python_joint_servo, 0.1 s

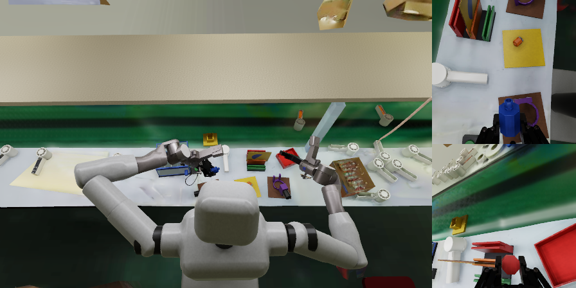R joints -16 55 14 -105 89 43 -1, 468 -334 136, 72 45 -53, 7 -81 -58, 24. L joints -108 48 119 -116 -77 36 -21, 360 35 162, 6 -54 -84, -99 -15 2, 28. Camera -139 25 1234, 52 -1 -85, -1 -100 0
right.servo_j([-0.286, 0.958, 0.244, -1.830, 1.549, 0.744, -0.015])
right.gripper.move(0.024)
left.servo_j([-1.880, 0.835, 2.074, -2.025, -1.336, 0.625, -0.360])
left.gripper.move(0.028)

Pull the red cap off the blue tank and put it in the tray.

right.servo_j([-0.212, 0.909, 0.156, -1.802, 1.550, 0.702, -0.164])
right.gripper.move(0.000)
left.gripper.move(0.000)
